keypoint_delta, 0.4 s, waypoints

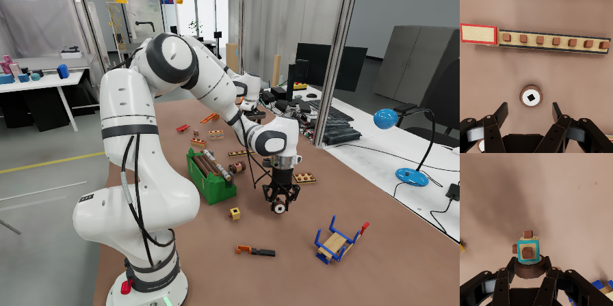R 191 653 638, -1 97 -25, 100 2 3, 52. L 113 644 1251, -3 100 0, -95 -3 -32, 76. Camera 716, 0 53 85, 100 0 0

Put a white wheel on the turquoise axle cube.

R492475498540500499459499496 L496497502511502501502497499
